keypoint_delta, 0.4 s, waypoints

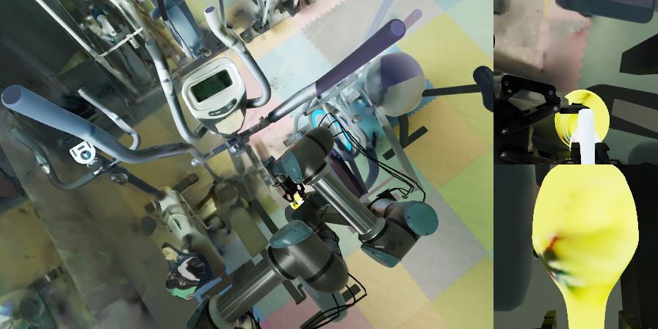R 319 1467 60, 64 31 -70, 74 0 67, 56. L 324 1382 59, 0 100 0, 70 0 -72, 15. Camera 2074, 0 98 19, 100 0 0

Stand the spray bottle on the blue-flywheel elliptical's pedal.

R501501498543500537460499462 L500500500490501510511501489
